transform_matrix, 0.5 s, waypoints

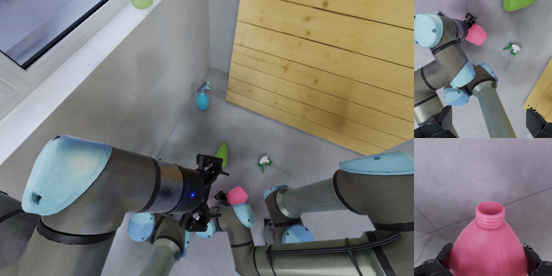R 133 -70 60, 36 -36 -86, 72 70 0, 81. L 109 2 549, 9 -55 -83, 96 -17 22, 87. Camera 59 15 965, 41 7 -91, 9 -99 -4
right matrix: -0.597 0.717 0.359 0.133 0.617 0.697 -0.365 -0.070 -0.512 0.004 -0.859 0.060; gripper: 0.081
left matrix: 0.257 0.962 0.093 0.109 0.822 -0.166 -0.545 0.002 -0.509 0.217 -0.833 0.549; gripper: 0.087

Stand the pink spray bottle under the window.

right matrix: -0.563 0.744 0.360 0.141 0.663 0.666 -0.342 -0.065 -0.494 0.046 -0.868 0.070; gripper: 0.042
left matrix: 0.257 0.962 0.093 0.109 0.821 -0.167 -0.545 0.002 -0.509 0.217 -0.833 0.550
